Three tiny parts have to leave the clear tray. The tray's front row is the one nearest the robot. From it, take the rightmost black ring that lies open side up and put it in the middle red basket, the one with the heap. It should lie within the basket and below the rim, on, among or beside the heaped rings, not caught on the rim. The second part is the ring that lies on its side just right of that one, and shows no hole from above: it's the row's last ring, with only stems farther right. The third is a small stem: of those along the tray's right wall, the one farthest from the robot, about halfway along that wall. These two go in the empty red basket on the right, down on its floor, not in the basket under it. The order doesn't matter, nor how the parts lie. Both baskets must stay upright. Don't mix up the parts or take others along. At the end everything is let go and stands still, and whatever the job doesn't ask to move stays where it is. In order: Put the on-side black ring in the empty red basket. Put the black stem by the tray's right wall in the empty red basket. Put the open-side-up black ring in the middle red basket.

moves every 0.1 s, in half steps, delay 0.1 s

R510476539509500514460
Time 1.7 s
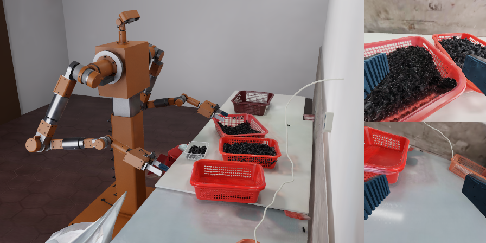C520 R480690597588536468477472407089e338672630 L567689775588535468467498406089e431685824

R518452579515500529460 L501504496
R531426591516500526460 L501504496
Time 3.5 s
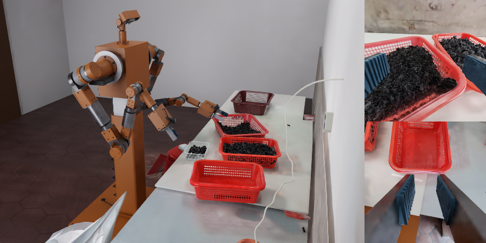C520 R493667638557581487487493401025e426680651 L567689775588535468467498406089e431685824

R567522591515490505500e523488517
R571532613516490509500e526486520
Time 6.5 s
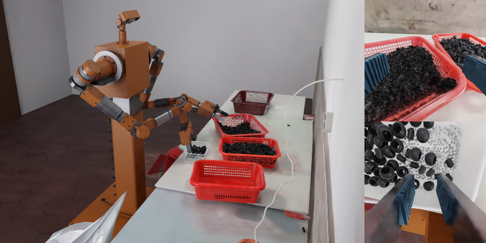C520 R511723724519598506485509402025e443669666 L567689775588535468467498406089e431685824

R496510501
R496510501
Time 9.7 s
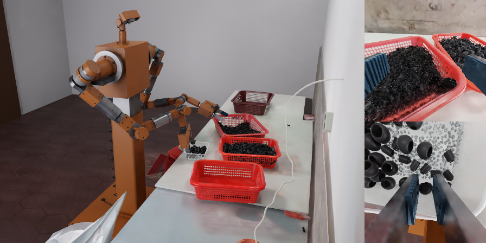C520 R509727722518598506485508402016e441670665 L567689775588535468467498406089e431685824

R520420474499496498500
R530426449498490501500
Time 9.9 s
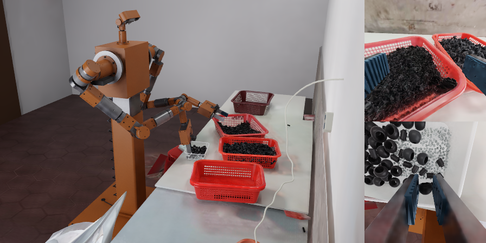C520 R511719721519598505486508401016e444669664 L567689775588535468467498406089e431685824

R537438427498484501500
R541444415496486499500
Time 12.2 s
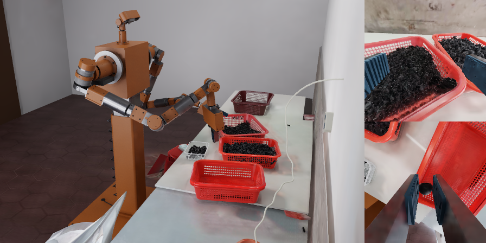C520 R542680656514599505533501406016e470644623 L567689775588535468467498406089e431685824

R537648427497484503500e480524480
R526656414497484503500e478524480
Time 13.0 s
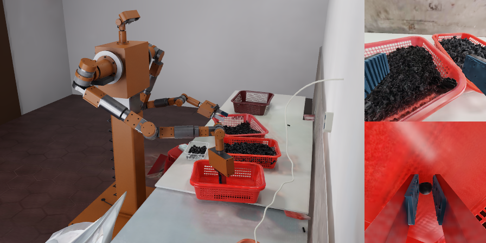C520 R549724630511599501546496411016e464651617 L567689775588535468467498406089e431685824

hold
hold
R500498500500500500514
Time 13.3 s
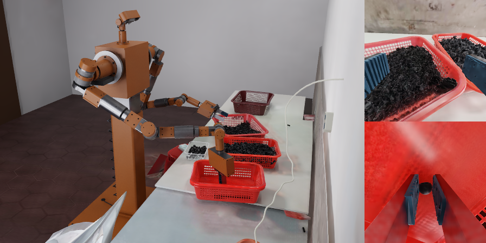C520 R549724631511599501546496412016e464651617 L567689775588535468467498406089e431685824

R500496500500500500508
R500468500502494499500
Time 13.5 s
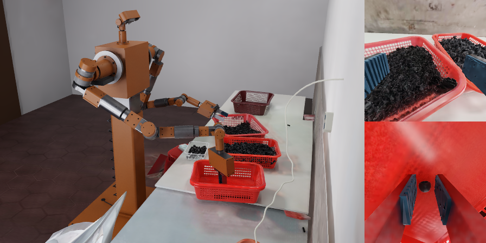C520 R549724631511599501547496412024e464651617 L567689775588535468467498406089e431685824

R500440500503490501500
R498416518503478501500
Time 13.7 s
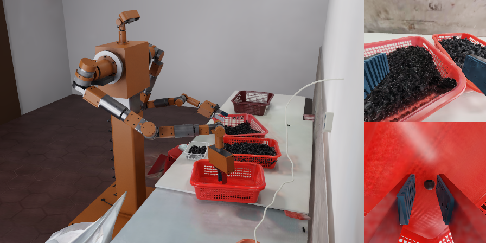C520 R549720632510599503550497413024e464650617 L567689775588535468467498406089e431685824

R491404539504468501500
R487408558506464500500e514486514
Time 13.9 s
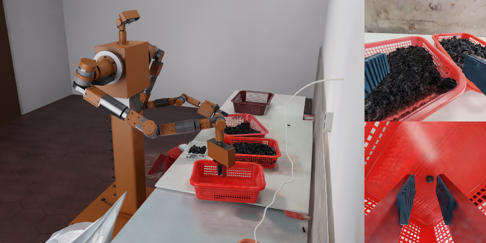C520 R548711634509599505558498418024e465648615 L567689775588535468467498406089e431685824

R484414567507464502500e517486528
R482414574507464502500
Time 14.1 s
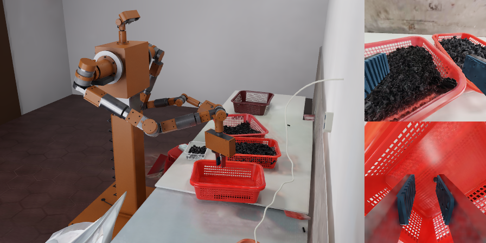C520 R546701640507599509568501427024e467646617 L567689775588535468467498406089e431685824

R482416573504462501500
R490450542502478499500
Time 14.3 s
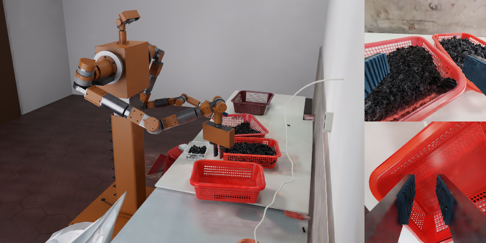C520 R544692648505599511578503437024e469644619 L567689775588535468467498406089e431685824

R500486511
hold
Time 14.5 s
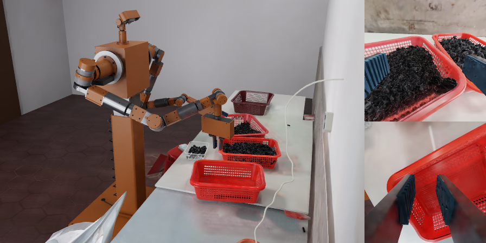C520 R544687653506599513582503443024e471642621 L567689775588535468467498406089e431685824

hold
hold
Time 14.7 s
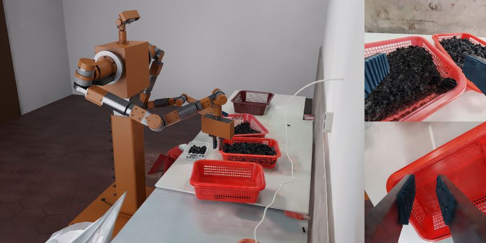C520 R544687653505599513582503443024e471642621 L567689775588535468467498406089e431685824

R492516531501496504500e500506519
R473558608503482509500e498520565
R441600696507466514500e492534618
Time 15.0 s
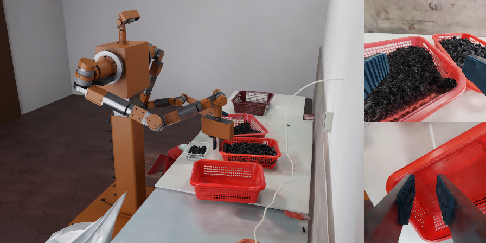C520 R543690657503599513583505444024e471644624 L567689775588535468467498406089e431685824

R405616754511456517500e479540654
R382604762511454517500e468532663
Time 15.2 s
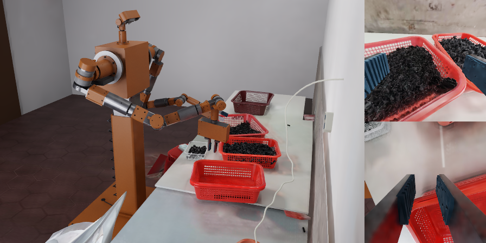C520 R536702680496599516590511457024e469647637 L567689775588535468467498406089e431685824

R383576723509460514500e464518641
R416542643505474509500e473508591
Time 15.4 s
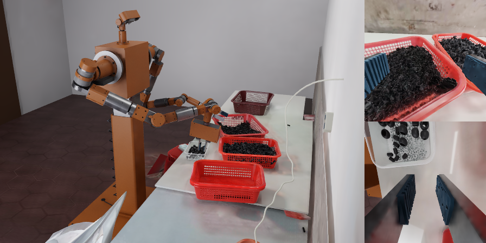C520 R523712707487597519594518473024e466650653 L567689775588535468467498406089e431685824

R464512560503490503500e488502538
R495502510
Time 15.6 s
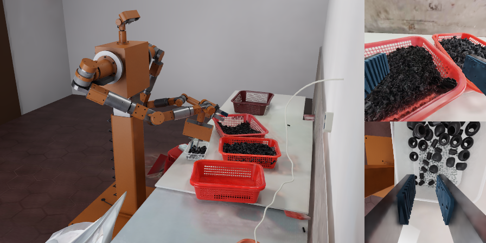C520 R516716719482597519596521481024e464651662 L567689775588535468467498406089e431685824

hold
hold
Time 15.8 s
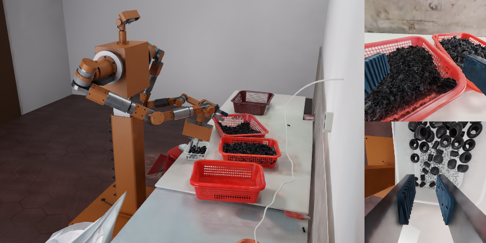C520 R516716719482597519596521481024e463651662 L567689775588535468467498406089e431685824

hold
R499516496
R500530494
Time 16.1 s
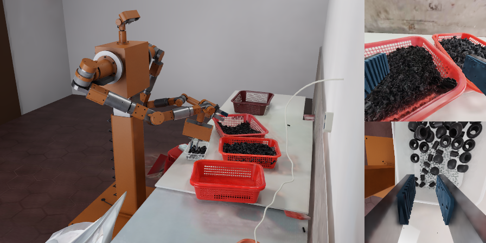C520 R516716719483597520596521481024e463651662 L567689775588535468467498406089e431685824

R497532492
R497528492
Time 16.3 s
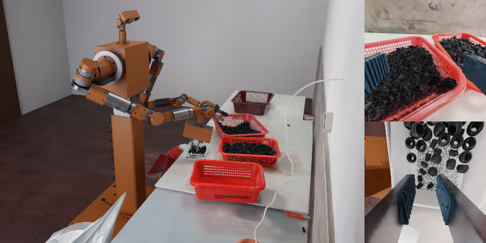C520 R516719719483597520596521481024e463652662 L567689775588535468467498406089e431685824

R498522494
R499512496
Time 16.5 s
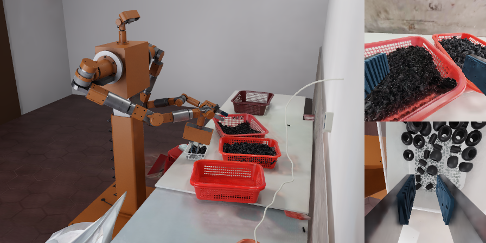C520 R516722718483596520596521481024e462653662 L567689775588535468467498406089e431685824

R501510497
R501512497
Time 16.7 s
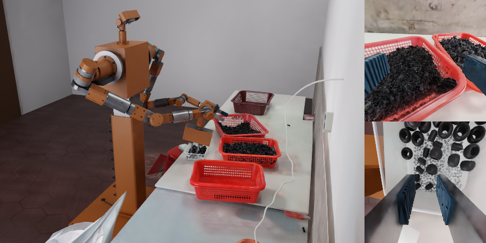C520 R516723718483596520596521480024e462653662 L567689775588535468467498406089e431685824

R499512496
R499510496
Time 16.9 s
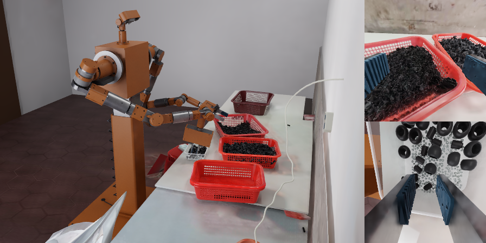C520 R516724718483596520596521481024e462653661 L567689775588535468467498406089e431685824

R499510498
R499510498
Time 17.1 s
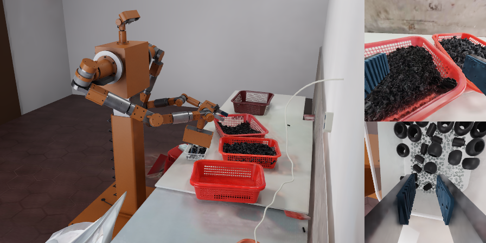C520 R516725717483596520596521480024e462653661 L567689775588535468467498406089e431685824

R499508498
R499504498
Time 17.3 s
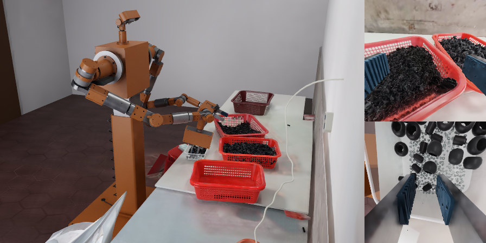C520 R516726717483596520596521481024e462653661 L567689775588535468467498406089e431685824

hold
hold
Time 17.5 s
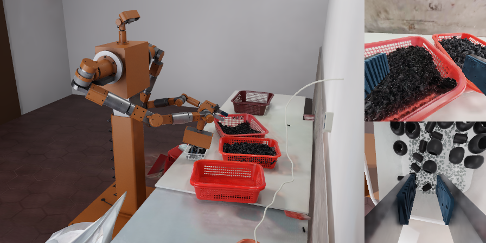C520 R516727717483596520596521480024e462653661 L567689775588535468467498406089e431685824

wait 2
R500504500
R500508500
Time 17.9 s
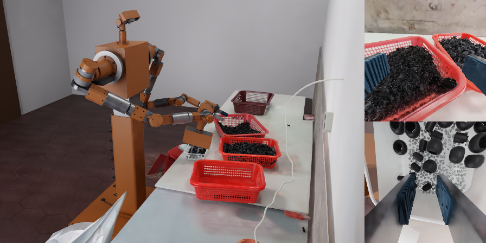C520 R516727717483596520596521480024e462654661 L567689775588535468467498406089e431685824

R500508500
R500506500
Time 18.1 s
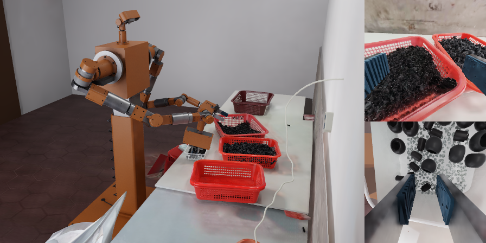C520 R516728717483596520596521480024e462654661 L567689775588535468467498406089e431685824

R497508499
R497506499
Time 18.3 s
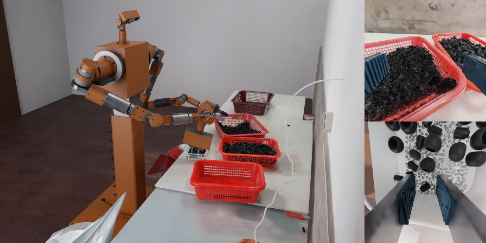C520 R516728716483596520596521480024e462654661 L567689775588535468467498406089e431685824

hold
hold
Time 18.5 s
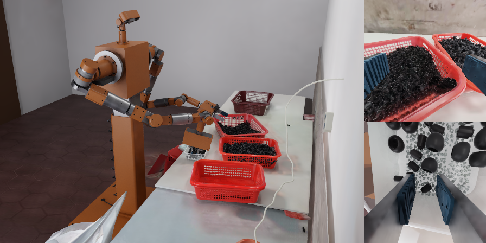C520 R516729717483596520596521480024e461654661 L567689775588535468467498406089e431685824

hold
hold
R500500500500500500484
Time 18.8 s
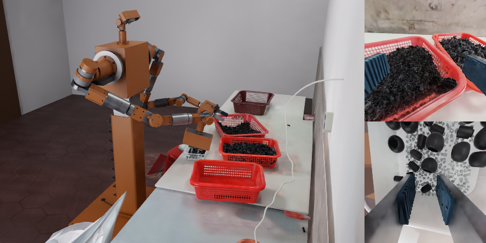C520 R516729717483596520596521480024e461654661 L567689775588535468467498406089e431685824

R500500500500500500484
R500500500500500500493
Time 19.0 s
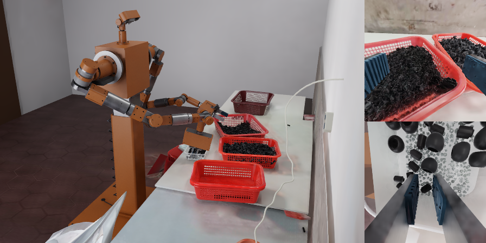C520 R516729717483596520596521480014e461654661 L567689775588535468467498406089e431685824

hold
hold
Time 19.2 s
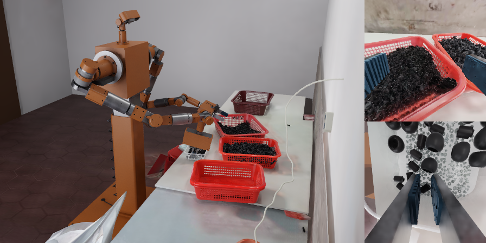C520 R516729717483596520596521480012e461654661 L567689775588535468467498406089e431685824

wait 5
R501480502
R501460504
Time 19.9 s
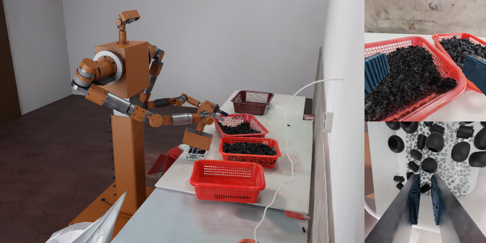C520 R515729716483596520596521481012e461654661 L567689775588535468467498406089e431685824

R508436493499502498500
R513418478497504497500
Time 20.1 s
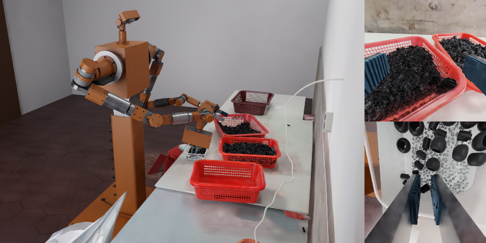C520 R515724716482597519596521481012e462654661 L567689775588535468467498406089e431685824

R525426446496506495500
R529440421495508493500
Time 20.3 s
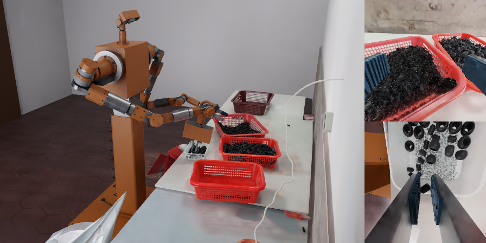C520 R517715713484597518596520479012e463653658 L567689775588535468467498406089e431685824

R531446410495510493500
R530446413494510494500
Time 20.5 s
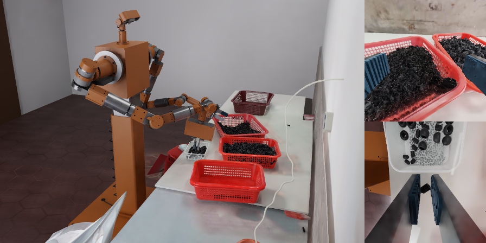C520 R520709704486598517595517476012e464653652 L567689775588535468467498406089e431685824

R532444412494510494500
R532444412495508493500
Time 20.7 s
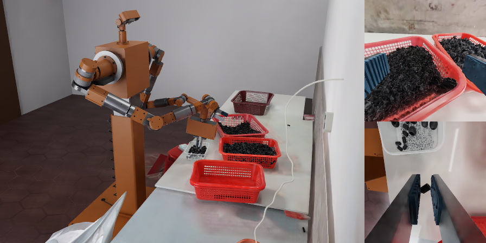C520 R523704695489598515595515472012e466652646 L567689775588535468467498406089e431685824

R531444410495510493500
R530444413494510494500e510484462
